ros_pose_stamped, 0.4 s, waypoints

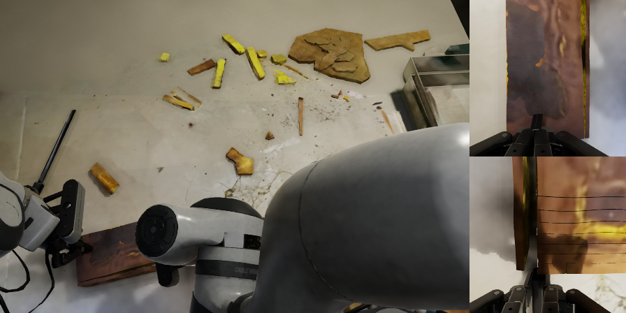R 273 33 20, 6 -21 -98, 100 9 4, 17. L 322 331 58, -21 -22 -95, -97 -4 22, 0. Camera 147 21 772, 43 -8 -90, -19 -98 0
right_pose: {position: {x: 0.2734, y: 0.0333, z: 0.0203}, orientation: {x: 0.674, y: 0.731, z: -0.057, w: 0.092}}
right_gripper: {position: 0.0171}
left_pose: {position: {x: 0.3215, y: 0.3313, z: 0.0578}, orientation: {x: 0.720, y: -0.677, z: -0.003, w: 0.152}}
left_gripper: {position: 0.0004}

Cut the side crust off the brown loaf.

right_pose: {position: {x: 0.2496, y: 0.0379, z: 0.0243}, orientation: {x: 0.669, y: 0.735, z: -0.072, w: 0.081}}
right_gripper: {position: 0.0004}
left_pose: {position: {x: 0.3186, y: 0.3335, z: 0.0479}, orientation: {x: 0.720, y: -0.676, z: -0.013, w: 0.158}}
